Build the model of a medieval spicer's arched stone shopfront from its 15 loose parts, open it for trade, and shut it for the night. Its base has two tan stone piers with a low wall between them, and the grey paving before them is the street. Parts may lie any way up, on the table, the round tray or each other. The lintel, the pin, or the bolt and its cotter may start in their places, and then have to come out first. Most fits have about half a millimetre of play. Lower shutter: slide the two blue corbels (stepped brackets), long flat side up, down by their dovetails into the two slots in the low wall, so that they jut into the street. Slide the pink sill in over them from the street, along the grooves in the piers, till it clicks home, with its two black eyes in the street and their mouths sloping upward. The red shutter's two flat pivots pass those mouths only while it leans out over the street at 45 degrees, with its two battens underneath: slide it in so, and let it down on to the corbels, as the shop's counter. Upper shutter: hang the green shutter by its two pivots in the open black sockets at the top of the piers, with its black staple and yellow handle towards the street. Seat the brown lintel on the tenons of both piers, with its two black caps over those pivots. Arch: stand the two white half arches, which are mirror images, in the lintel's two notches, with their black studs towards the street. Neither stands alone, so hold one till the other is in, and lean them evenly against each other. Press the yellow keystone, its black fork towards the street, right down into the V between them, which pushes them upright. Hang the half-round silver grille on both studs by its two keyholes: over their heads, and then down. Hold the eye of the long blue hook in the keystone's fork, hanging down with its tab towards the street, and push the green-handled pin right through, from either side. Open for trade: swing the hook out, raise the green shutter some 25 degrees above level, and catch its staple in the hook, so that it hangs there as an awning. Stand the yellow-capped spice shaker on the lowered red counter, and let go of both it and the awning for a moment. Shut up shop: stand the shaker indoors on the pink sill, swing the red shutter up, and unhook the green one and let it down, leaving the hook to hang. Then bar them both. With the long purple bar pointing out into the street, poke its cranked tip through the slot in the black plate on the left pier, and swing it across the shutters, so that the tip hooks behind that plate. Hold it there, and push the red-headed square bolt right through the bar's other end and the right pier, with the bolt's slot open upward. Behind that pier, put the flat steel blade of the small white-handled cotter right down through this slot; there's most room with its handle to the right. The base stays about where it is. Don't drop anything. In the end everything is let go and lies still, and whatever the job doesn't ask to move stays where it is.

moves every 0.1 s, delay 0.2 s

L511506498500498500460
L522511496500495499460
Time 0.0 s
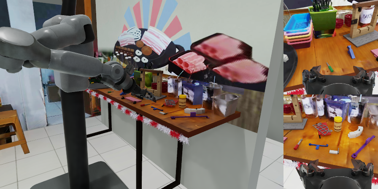C514 R512570498553558561576499435090e395501403 L415565635579554529535500406090e296527551

L534514491500494498461
L539517490500494498481e513520510
L542518489500494497492e515521514
L541520488500494498500
L543521488500493498500
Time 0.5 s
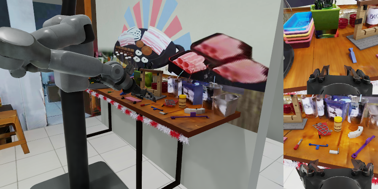C514 R512570498553558561576499435090e395501403 L428572634575553539545501411041e302535553

L546522488500492497500e533531505
L545522488499492497500e531527509
L543522488499494498500
L535517491500495498500
L527513493500496498500
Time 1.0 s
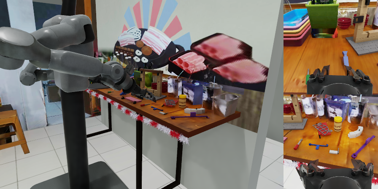C514 R512570498553558561576499435090e395501403 L449582630570550550558500419041e316549555

L514507496e506506513
L505502498e497501516
hold
L502500499
hold
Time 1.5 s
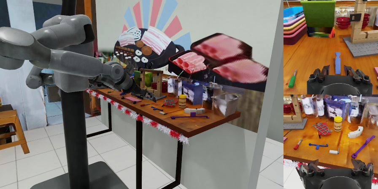C514 R512570498553558561576499435090e395501403 L457587628569549554562499421041e324554557

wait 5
L507505504
L513509509
L514509510e508506525
L511508507e503503529
L508506506
L506505503
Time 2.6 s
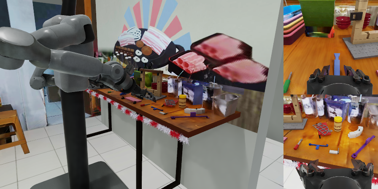C514 R512570498553558561576499435090e395501403 L462590632569548554562499422041e327556563

L505504504
L504504503e499499520
L504503503e498498523
L504503504
L504502502
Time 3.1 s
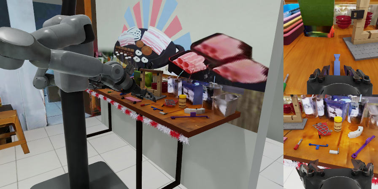C514 R512570498553558561576499435090e395501403 L465592633569549554562499422041e328557570

L502502502
L502502501e499498513
L502502501500500500465e499498513
L501500501501500501465
L500500499500500500477
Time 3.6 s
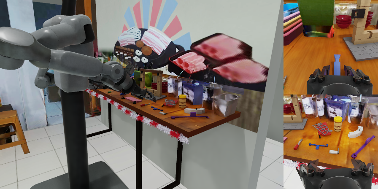C514 R512570498553558561576499435090e395501403 L466592635569549554562499421035e328557575

L500500500500500500491
L500500500500500500491
L499501500500500500491
hold
hold
hold
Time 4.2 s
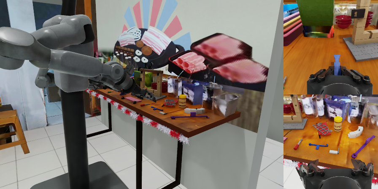C514 R512570498553558561576499435090e395501403 L466592635569548554562499421016e328557576

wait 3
L499491500
L499483500
L501473501
L502469500e502499514
L506475495498499502490e512504514
L510483488496498504490
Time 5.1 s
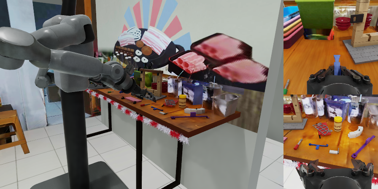C514 R512570498553558561576499435090e395501403 L465585634568549554562499422016e329557579

L516489486494498504490
L517492487494498504490e524496556
L517493492496499505490
L519496490496499505490
L522496493495498505490e541498534
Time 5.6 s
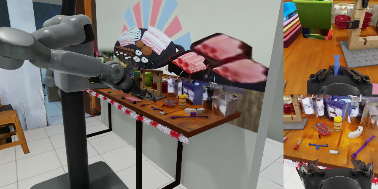C514 R512570498553558561576499435090e395501403 L470582630561560552566497425016e338557593

L525496493494497506490e547497533
L533494496494496507490
L541494494493496508490
L546495497492496508490e570490520
L548495502493495508490e578408604
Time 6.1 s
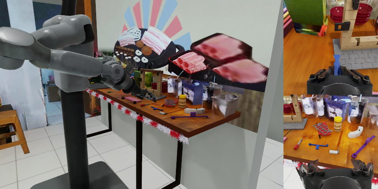C514 R512570498553558561576499435090e395501403 L482581625550573547571497429016e361554609

L541496506495495508490e568399598
L531495520499495510490e558417562
L526494524501496507490
L523499507499498504490
L518500503498498503490e524481502
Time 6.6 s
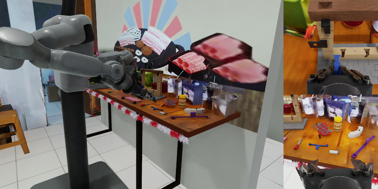C514 R512570498553558561576499435090e395501403 L502580626538584540575497434016e392528635

L515499503498498503490e521477506
L510496505
L504498501
hold
hold
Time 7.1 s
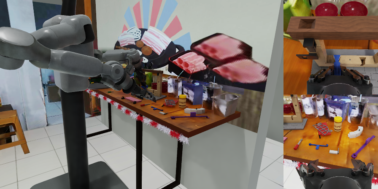C514 R512570498553558561576499435090e395501403 L509580627533586538577499436016e402521636

hold
L503501500
L504503500501500500490
L504503500e505487505
L502501499e503486506
L501498504
L499500502
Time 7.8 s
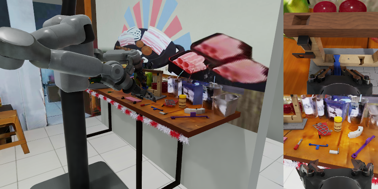C514 R512570498553558561576499435090e395501403 L510581627532586539577499436016e403520636

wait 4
L500501501
L500503501
L500505501
L499506501e501486507
L499504501e501485507
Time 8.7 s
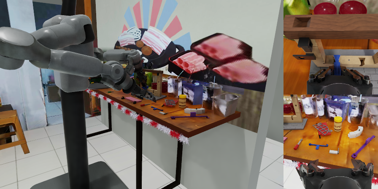C514 R512570498553558561576499435090e395501403 L510581627533586539577500436016e403518637

L498503501
L498503501
L498503501
L498503501
L498503501
L498503501
L498503501
L498503501
L498503501
L498503501
L498503501
L498503501
L497500501
L496496502
L497496502
L500496501e500491504
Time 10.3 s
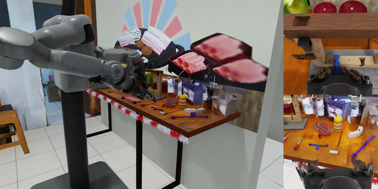C514 R512570498553558561576499435090e395501403 L510581627533586539577500436016e404514639

L502497499e501492503
L502497500
L502498499
L502498499
L502497499
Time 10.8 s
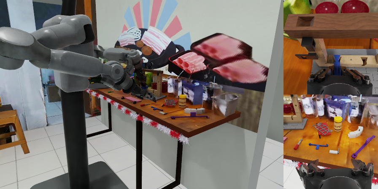C514 R512570498553558561576499435090e395501403 L509581628532586539577500437016e404512640

L502497499
L502497499
L502497499
L502497499
L502498500
L502498500
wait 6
L501500500
L502501499501501499490
hold
Le501492503
Le501492503
L498500502
L497501502
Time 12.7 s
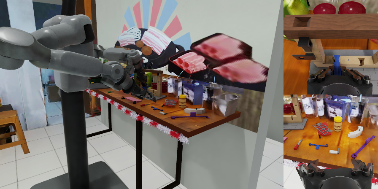C514 R512570498553558561576499435090e395501403 L510580627534585539577499436016e404511640

L498501502
L498501501
L498501501
L498501501
L498501501
L498501501
L499501501
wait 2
L499503500
L499505500
L499506501
L499506501e504488503
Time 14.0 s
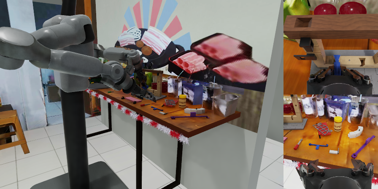C514 R512570498553558561576499435090e395501403 L510581628534585540577500436016e404510640

L499504501e504487503
L500501501
hold
hold
hold
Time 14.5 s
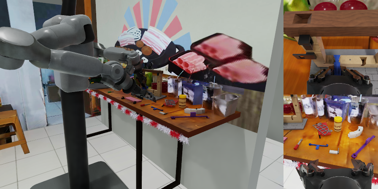C514 R512570498553558561576499435090e395501403 L510582628534585540577500436016e405507641

L500504500
L500507500499500501490
L500508500
L500505500e504490501
L500505500e505488502
L500504500
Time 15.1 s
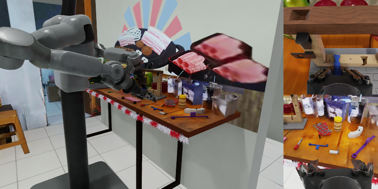C514 R512570498553558561576499435090e395501403 L510584628533586539577499436016e405507641

L500506500
L500506500
L500504500e503495500
Le503494501
hold
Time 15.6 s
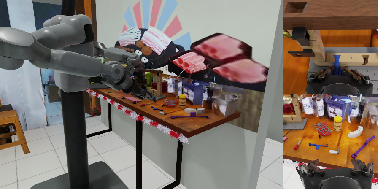C514 R512570498553558561576499435090e395501403 L510587628533586539577500436016e406505641

hold
hold
L500500499500499500514
L500500499500499500512
L500500499500500500510
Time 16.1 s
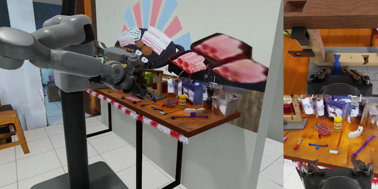C514 R512570498553558561576499435090e395501403 L510587628533586539577500436016e407503641

hold
hold
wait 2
L497493496
L495486493
L493477490
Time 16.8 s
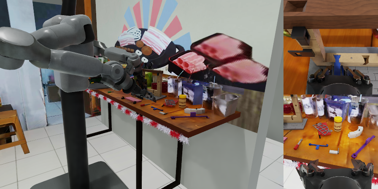C514 R512570498553558561576499435090e395501403 L509587628532586539577500436027e406503642

L492472489
L478474497501499499513e487477512
L464477505502497499513e476474517
L452484516504496499509
L449488518504496499500
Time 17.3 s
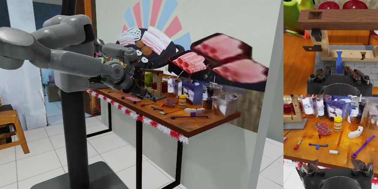C514 R512570498553558561576499435090e395501403 L502576625532586541578500438034e402497645

L447491523504495499500
L450491525505495499500e458482512
L450493528505494499500e457481510
L452492530505494499500
L453495533505494499500
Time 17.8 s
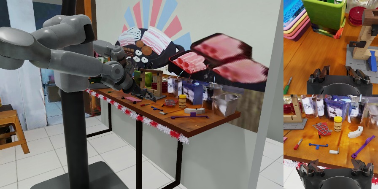C514 R512570498553558561576499435090e395501403 L476571637529581550584503446039e381490652

L454496535505494498500
L455498537505494498500
L457499539505494498500
L461500541505494498500
L462502544505493498500
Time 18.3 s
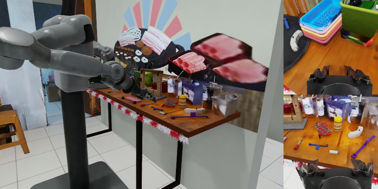C514 R512570498553558561576499435090e395501403 L453569656525575561590505456039e357486653

L464504546505493498500
L465507549505493499500
L468508552505493499500
L471509553506493498500
L474510555506493498500
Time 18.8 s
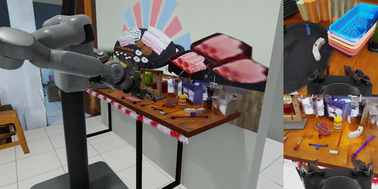C514 R512570498553558561576499435090e395501403 L435570679521568570594505467039e337485649

L476512556505493498500e489507495
L479512559506493498500e495509497
L480513559506493498500
L485514559506494498500
L488513559506494498500
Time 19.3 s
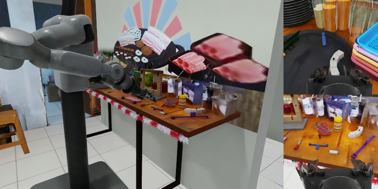C514 R512570498553558561576499435090e395501403 L424575707516560578597503478039e332487646

L489515558506494498500
L490516557505494498500
L493514546504496499500e516517503
L495510537503497500500e514516502
L498509528502497499500
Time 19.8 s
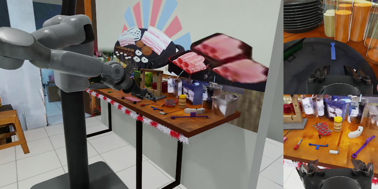C514 R512570498553558561576499435090e395501403 L421582734512552585599500486039e340491649

L500507525502497499500
L500506519
L499504516502498499500
L499502509
L500501503
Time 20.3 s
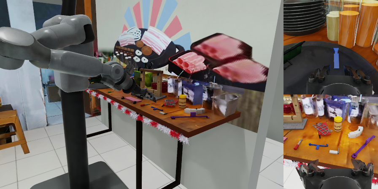C514 R512570498553558561576499435090e395501403 L420586747509549587599499490039e346496650

hold
hold
hold
hold
hold
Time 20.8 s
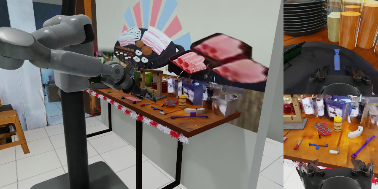C514 R512570498553558561576499435090e395501403 L420587748509548587600499491039e347497650

L501505508
L502509516
L500507513
L498506512
L500507511
L501507510499499501500
L499504509
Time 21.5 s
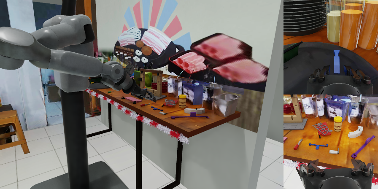C514 R512570498553558561576499435090e395501403 L422590754509548587600499490039e352500650

L500503508
L499503507
L500504505
L500503505
L500502504
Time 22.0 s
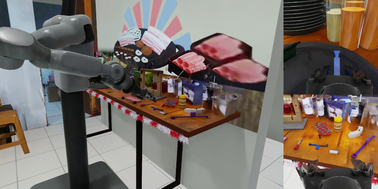C514 R512570498553558561576499435090e395501403 L422592757508548587600499492039e355502650

L499502504
L500502503
L500502501500500500466
L500501500500500500466
L500501500500500500477
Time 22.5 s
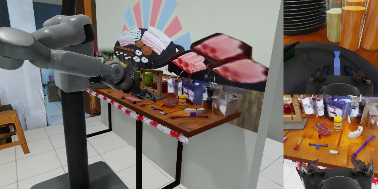C514 R512570498553558561576499435090e395501403 L422593759508548587600499492034e357503650

L500500500500500500491
L500500500500500500491
L500500500500500500491
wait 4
L500491500
L500483500
L499471497
L497467491499501500490
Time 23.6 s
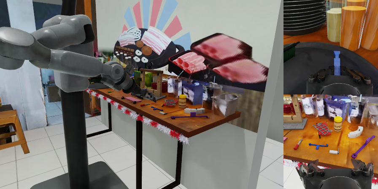C514 R512570498553558561576499435090e395501403 L421592759507549587600499492016e355502650

L490475471498503500490
L483485453498503501490
L485494440496504502490
L494494436495505501490e461489487
L499493437496505501490e467491487
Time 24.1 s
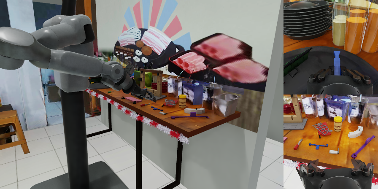C514 R512570498553558561576499435090e395501403 L414580747508551586600501491016e340493649

L502494436495505502490
L508494436495506501490
L511492437495506501490
L515493438495506502490
L519494438494506502490
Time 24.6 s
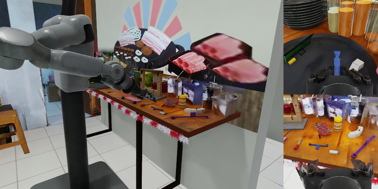C514 R512570498553558561576499435090e395501403 L414577716512557581599503484016e327488644

L523493440495506502490
L526493442495506502490
L533493444494507501490
L534492446494507501490e518518506
L537492449495507502490e524524507
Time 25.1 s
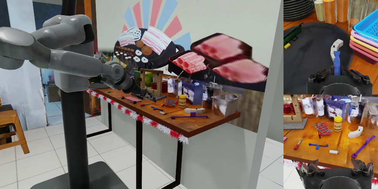C514 R512570498553558561576499435090e395501403 L425575684516567573596505474016e330490645

L538496448495506502490
L540496451495506501490
L542495453495507501490
L544494457495507501490
L545495458495506501490
